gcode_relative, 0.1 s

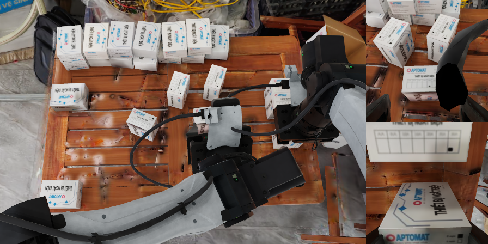R 316 -213 70, 4 -2 -100, 15 -99 3, 51. L 299 -50 110, 78 19 -60, 23 -97 -1, 63. Camera 100 -15 703, 32 3 -95, 10 -99 0

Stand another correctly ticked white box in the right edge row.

T1 G91 G1 X1.2 Y0.2 Z-0.1 A0.0 B-0.2 C0.0 S9.4
T2 G91 G1 X0.1 Y-0.9 Z-1.2 A0.0 B0.0 C0.0 S63.9
